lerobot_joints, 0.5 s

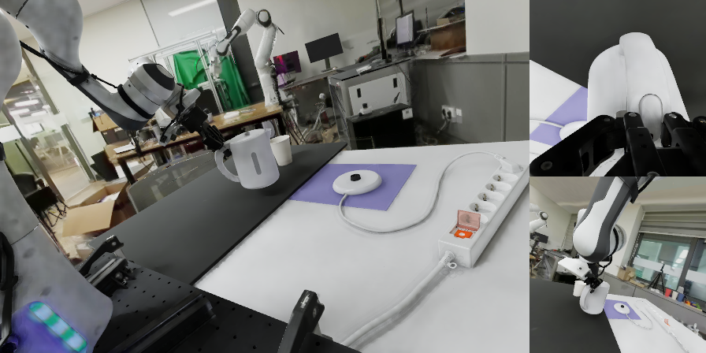R joints 66 39 -38 -119 -8 155 96, 575 226 181, 31 -33 -89, 80 60 5, 17. Camera 5 -420 382, 69 64 -35, 57 -77 -28
{"j1.pos": 65.7, "j2.pos": 38.7, "j3.pos": -38.1, "j4.pos": -118.7, "j5.pos": -8.5, "j6.pos": 154.8, "j7.pos": 96.2, "grip.pos": 19}

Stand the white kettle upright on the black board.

{"j1.pos": 65.3, "j2.pos": 44.1, "j3.pos": -37.1, "j4.pos": -114.4, "j5.pos": -6.6, "j6.pos": 153.9, "j7.pos": 98.5, "grip.pos": 0}
